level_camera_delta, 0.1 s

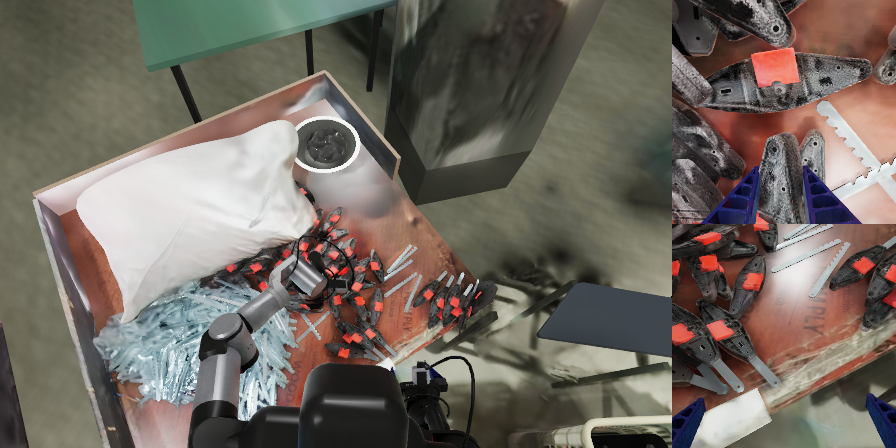R 229 1240 180, -8 59 80, 100 2 9, 103. L -47 1317 414, 17 98 6, 6 5 -100, 29. Camera 1377, 1 88 47, 100 -1 0

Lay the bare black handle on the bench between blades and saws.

L503495498500501499471
